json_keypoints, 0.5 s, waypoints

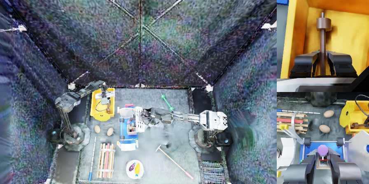R 46 64 249, -6 60 -80, 100 8 -1, 16. L 269 262 28, -34 -6 -94, -20 98 1, 12. Camera -225 -6 1236, 45 2 -89, 2 -100 -1
{"right": {"points": [52.8, -8.3, 344.7, 28.1, 62.4, 249.2, 63.8, 65.4, 248.9]}, "left": {"points": [310.1, 269.1, 140.8, 266.0, 278.0, 28.4, 272.2, 246.8, 28.0]}}

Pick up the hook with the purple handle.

{"right": {"points": [52.9, -9.9, 354.7, 36.8, 64.5, 261.4, 56.7, 66.2, 261.5]}, "left": {"points": [310.1, 269.6, 136.4, 267.1, 272.8, 24.0, 271.0, 253.2, 23.7]}}
